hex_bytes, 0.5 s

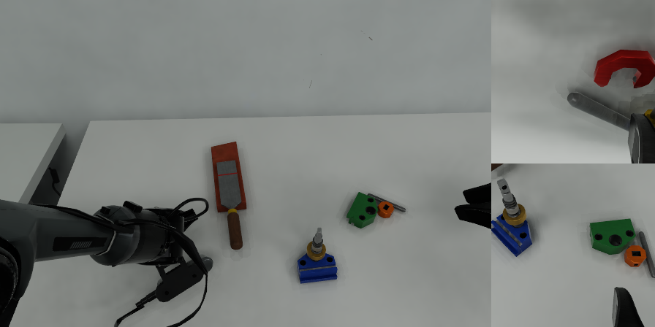R 281 419 294, -59 64 49, 63 0 77, 27. L -189 559 339, -32 82 47, -83 0 -56, 8. Camera 580, -4 74 67, 100 5 0

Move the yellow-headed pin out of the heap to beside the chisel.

800800800800800800BCA9A86F55C36C0894656FFF
